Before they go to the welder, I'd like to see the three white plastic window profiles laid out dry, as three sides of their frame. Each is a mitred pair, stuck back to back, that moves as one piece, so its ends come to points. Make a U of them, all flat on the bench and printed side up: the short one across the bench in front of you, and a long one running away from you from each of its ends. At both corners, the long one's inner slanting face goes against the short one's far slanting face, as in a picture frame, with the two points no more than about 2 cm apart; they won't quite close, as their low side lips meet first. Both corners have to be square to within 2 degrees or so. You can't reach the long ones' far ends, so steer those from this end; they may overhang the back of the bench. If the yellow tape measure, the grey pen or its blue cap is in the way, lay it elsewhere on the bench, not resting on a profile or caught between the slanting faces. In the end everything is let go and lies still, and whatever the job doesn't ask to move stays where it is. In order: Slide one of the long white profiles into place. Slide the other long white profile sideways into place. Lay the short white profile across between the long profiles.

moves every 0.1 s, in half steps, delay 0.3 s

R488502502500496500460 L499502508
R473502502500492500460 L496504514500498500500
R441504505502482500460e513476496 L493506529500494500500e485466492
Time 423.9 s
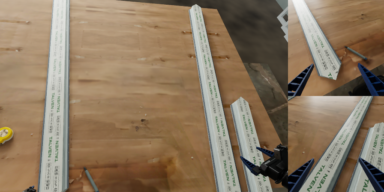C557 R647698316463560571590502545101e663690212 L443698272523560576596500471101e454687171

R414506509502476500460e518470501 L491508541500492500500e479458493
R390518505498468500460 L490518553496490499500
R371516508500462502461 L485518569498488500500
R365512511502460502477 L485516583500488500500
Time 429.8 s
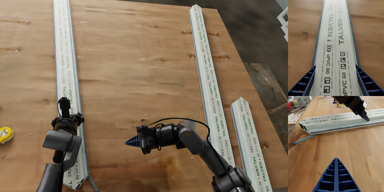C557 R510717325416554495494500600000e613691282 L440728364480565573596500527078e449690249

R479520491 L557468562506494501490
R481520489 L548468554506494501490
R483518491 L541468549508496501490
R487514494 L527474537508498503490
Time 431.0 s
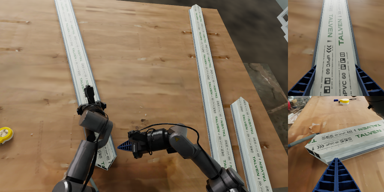C557 R502723322416554495494501600000e608694281 L460729382473565571593500536078e468686268

L498474512506500501490
L498474512506500501490
L497482508
L497484506
L499488506
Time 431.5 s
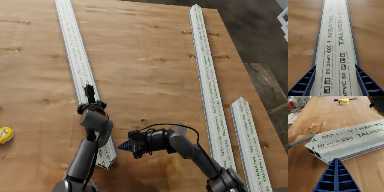C557 R502723322416554495494500600000e608694281 L460728382473564572593500536078e468686268

L501494504
hold
hold
hold
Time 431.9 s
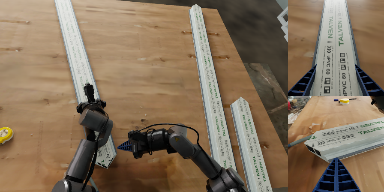C557 R502724322416554495494500600000e608694281 L460726383472563573593500536078e468685269

R496502497 L502504500
R492506497 L502506500
R485510494 L502508500
R479514491 L502512498
R476516488 L502512498
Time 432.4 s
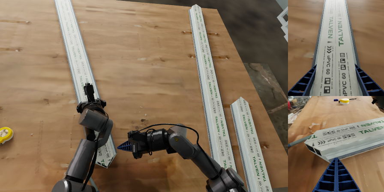C557 R501724322416554495494500600000e607694280 L460726383472562573593500536078e468685269

R475516490 L502514498e494494499
R481512493 L507514497e492494499
R487508494e497490508 L507508497498504502490
R494502497e503488509 L516506501498506500490
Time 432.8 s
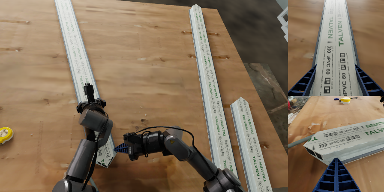C557 R497727320416554495494500600000e605695280 L460727384472562573593499536078e468685269

L526506502498510500490
L540504504500514500490
R498496498 L551504508500518500490
R496496497 L561504512500520498490
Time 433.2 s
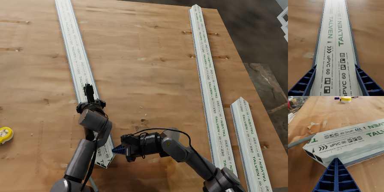C557 R495729319416554495495500600000e604694280 L459728383473562573594500535078e467684269

R493492495 L567502513501520496490
R491490494 L572502515501520496490
R491488494e501488508 L576502518501522496490
R489488494e503488509 L578500516501522496490
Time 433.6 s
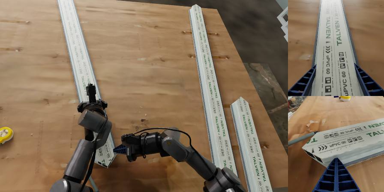C557 R496730320417555496495500600000e604694280 L462728384477562575596502528080e466684268

R489488492 L581500515501522494490
R491488494 L579502512501522494490
R491488494 L579502512501520494490
R490488496 L577502510501520494490
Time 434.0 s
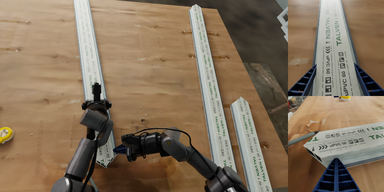C557 R496730320417555495495501600000e605693281 L469728387485562577599503517080e468684270

R490488496 L578502508499520494490
R500500500 L500500500500500500490
R500500500500500500500 L500500500500500500490
L499506496498506502490
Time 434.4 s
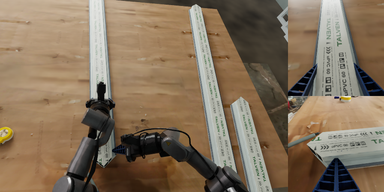C557 R495729319416555495495501600000e605693281 L474728388491562578600503509080e469683270

L501508496
L503506496
L505508497
L505508497
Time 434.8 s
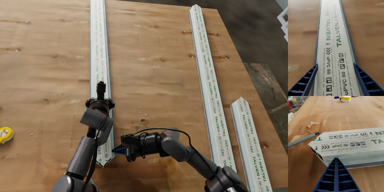C557 R495729319416555495495501600000e605693281 L474727389492562578600503508080e468682271

L505508497
L505508497
L507508497
L505506497
L505506497
L504504499
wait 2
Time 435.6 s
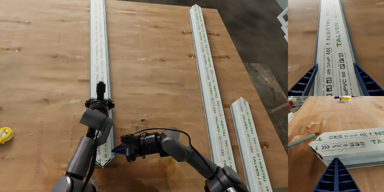C557 R495729319416555495495501600000e605693281 L473728389492562578600503507080e468683270

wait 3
R496498499
R492496499500498500500 L500500500499500496490
R492496499
R494498499 L502498500501498494490
R496498497 L508500501
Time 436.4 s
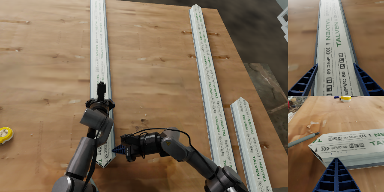C557 R495729319417555495494500600000e605693281 L474728388493563578600503507080e468683270

R496498497 L514502500
R496496497 L524502502
R496496497 L534504501
R494496497 L544504501499506496490
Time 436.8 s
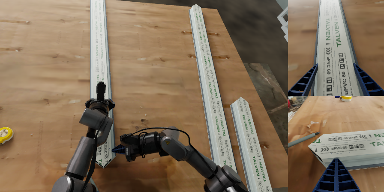C557 R495729320417555495494500600000e604692282 L474728388493563577600502507080e468683270

R492494497 L551502500499512496490
R492494499e503492505 L561502501501516494490
R490494498e505492507 L566500504501516494490
R490492498 L570500505501516494490
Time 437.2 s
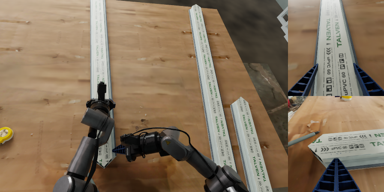C557 R496730320417556494494500600000e604692282 L475729388492563577600503508080e469683271

R490492498 L570500505501516492490
R490490498 L566500504499516492490
R500500500500500500500 L500500500500500500490
L500500500500500500490
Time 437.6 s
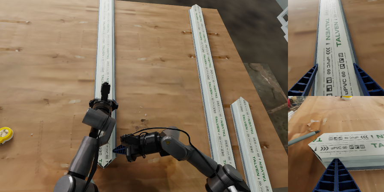C557 R496730319417556494494501600000e605691283 L479729389497563578600504501080e470683271

hold
hold
hold
hold
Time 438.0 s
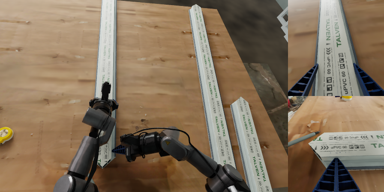C557 R495730319417556494494500600000e605691283 L479728389497563577600505499080e470682271

L498504500500500500522
L498504500500500500522
L498506498498498498518
L489516490
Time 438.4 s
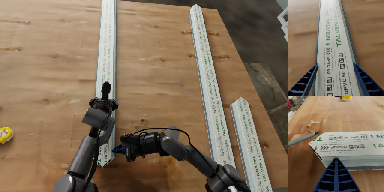C557 R495730319417556494494501600000e605691283 L479728389497563578600505499081e470682271

L491514493
L493510495
L494506497
L496506497
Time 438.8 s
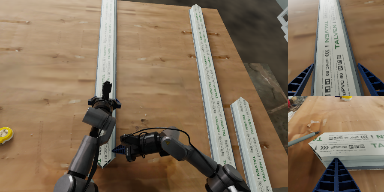C557 R495730319417556494494501600000e605691283 L480727389498562578600505499100e470682271

L498508500
L498512502501494496500
L500516502501492494500
L502518500501492496500
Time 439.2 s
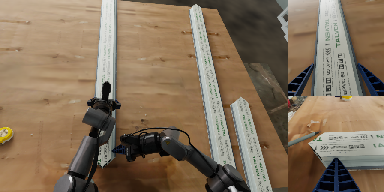C557 R495730319417556494494501600000e605691283 L479728389498563578600505499101e470683271

L502518502503492496500
R498498502500500502500 L504514503503494496500
R496496501499500504500 L500512500
R496496499 L500504500
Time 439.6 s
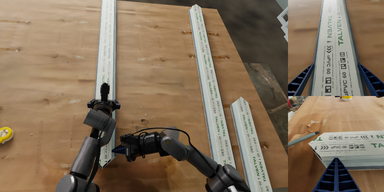C557 R495730319417556494494501600000e605691283 L479731389495563578600501505101e471684271

R496498499
hold
hold
hold
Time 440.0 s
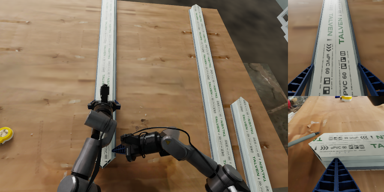C557 R495729320417555494494501600000e605691283 L479733389494562578600500507101e472685271

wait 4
L502500500500500500460
L502496500500500500460
L500496500500500500460
L502498500500500500460
L502498500500500500460
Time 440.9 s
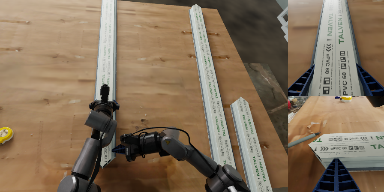C557 R495729320416554494494501600000e605691282 L479733389494562578600500507083e472685271

L502498500500500500460
L504492501
L508492501
L516494502500506498490
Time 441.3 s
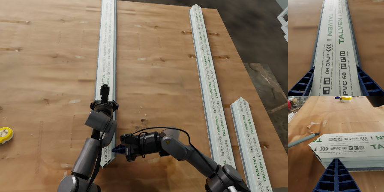C557 R495729320416554494494501600000e605691282 L479733389494562578600500507078e472685271

L524492504500510498490
L534490505502512498490
L542488505502514498490
L544486505502514498490
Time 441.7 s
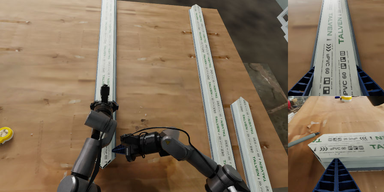C557 R495729320416555494494501600000e605691282 L479733389495563577600500506079e472685271

L550486506502514498490
L556486507502514498490
L560486507505514497490
L560486507505514497490
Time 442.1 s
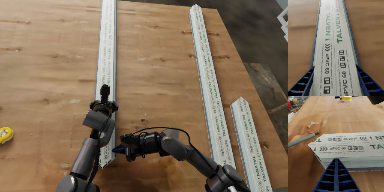C557 R495729320416555494494501600000e605691282 L480733388498564577600501502080e471684271

R498496500 L562484508505516497490
R498496500 L562480508503514496490
R496496499 L559480509503512494490
R496494499 L557480509505512495490
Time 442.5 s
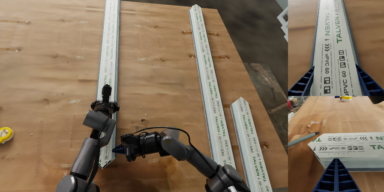C557 R495730320417555494494501600000e605691282 L482733388500564577600502498081e471684271

R496494499 L567478513505514493490e515500506
R496496499 L553478510505510495490
R496496497 L547474509505506495490
R498496498 L555472511505506493490e513496508
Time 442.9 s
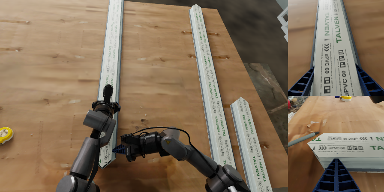C557 R496730320417555494494501600000e605691282 L483733388502564577600502495081e471684271

R498498498 L543476509505504495490
R496498499 L541478510505504495490
R496496499 L537478510505504495490
R496496499 L535478510505504495490
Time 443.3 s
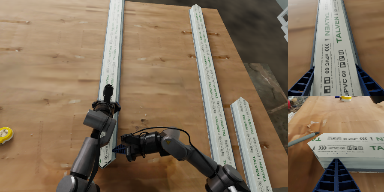C557 R496729320417555494494501600000e605691282 L483732388502564577600502496081e471684271

R496496499 L533478509505502497490
R496496499 L529478509505502497490
R496496499 L527480508505502497490
R496496499 L525480508505502497490
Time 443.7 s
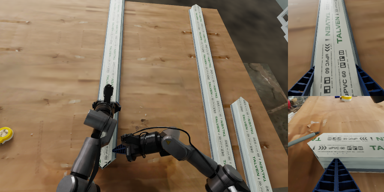C557 R496730320417555494494501600000e605691282 L483732388501564577600502498080e471684271

R496498499 L525482508505502497490
R496498499 L525482508505502497490
R496496499 L525482508505504497490
R496496499 L525484508505504497490
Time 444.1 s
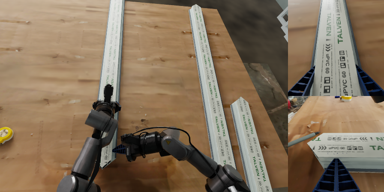C557 R496729320417555494494501600000e605691282 L483732388499564577600502500079e472684271

R496498499 L525484508505504497490
R496498499 L500500500500500500490
R496496499
R496496499
R496498499 L504498501
R496498499 L504498501
R496498499 L504496503
R496498499 L504496503
R496496499
R496498499
R496498499
R496498499 L504498501
R498498500 L504498501
R508490499502500502540 L504498501500500500523
R518484501502500502540 L504498501500500500523
R550474506500502500540 L502486498500502500519
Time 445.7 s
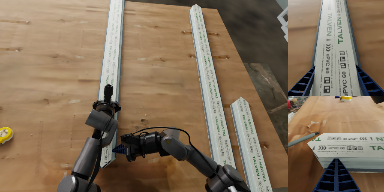C557 R495729320416555494494501600000e606691282 L483732388499564577600502500079e472685271

R576464508498502498540 L498476498
R604460510498512498540 L493450491
R620460511497520495540 L494426485
R632474509495534493526 L486422461500506500500
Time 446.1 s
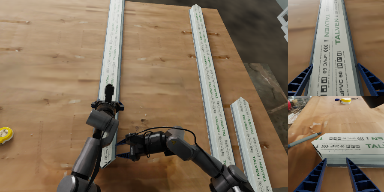C557 R502725320416554495494501600051e612691282 L485731388500564577600501499100e471684271

R635482507495546491511 L479430438500512500500
R634494501494550489500e608494434 L462460409497516504500
R632496500494552489500e592494429 L459482388495522503500
R630496498491554491500 L454492377493522503500e418510404
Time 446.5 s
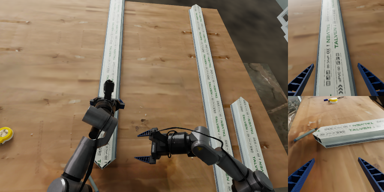C557 R526717322418556510515505599099e634688277 L484716382503564577600501495101e463682267

R630496498492554489500 L454490377493522503500e427502399
R630498500492554489500 L456488380496522501500
R630496500492554489500 L452488379495522503500
R632496500492554489500 L454488377495524503500
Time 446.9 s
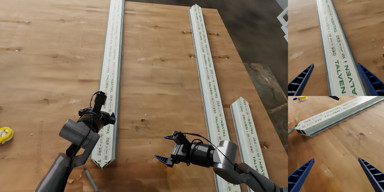C557 R553715323432563537553509584100e653684264 L478711359515566573598502478101e446681251

R630496500494554489500e534478453 L454488377495522503500
R630496500492554489500e526478462 L454490379493522503500
R630494500490556488500 L456488380494522501500e489490401
R633494503492554489500 L456488378494520501500e501500405
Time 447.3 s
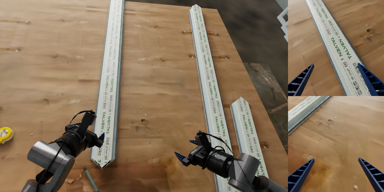C557 R579714324456570556583509555100e664678253 L471707334528568567591502459101e434677229

R632496500494552489500 L458488378494522501500
R634516497493542491500 L458488380493522503500
R630530496495532493500 L458486384496520501500e512484421
R616546494495522495500 L463488401496516499500e509474431
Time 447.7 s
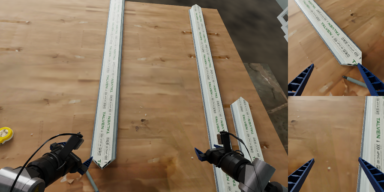C557 R606713324485576563598505517100e669673246 L464704308540571558582502442101e432674208

R594550493496510497500 L465492414494514501500
R564540492 L477494442496510501500
R542528492 L485496465498504502500e505472470
R519510497 L493498483e501472478
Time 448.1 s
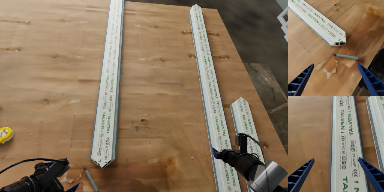C557 R630718324500578563600501499100e672671234 L457701286548573549571501430101e434672194

R509504497 L493502493
hold
hold
hold
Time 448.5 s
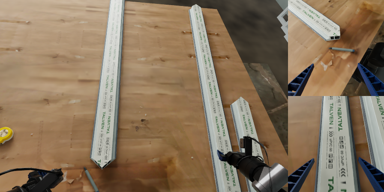C557 R637723323501578562600501497100e672672228 L455701279549574546568500427101e435669189

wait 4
R502506500
R502510500
R500524500
R500532502500500498500
R500538502
R497536504e488534498
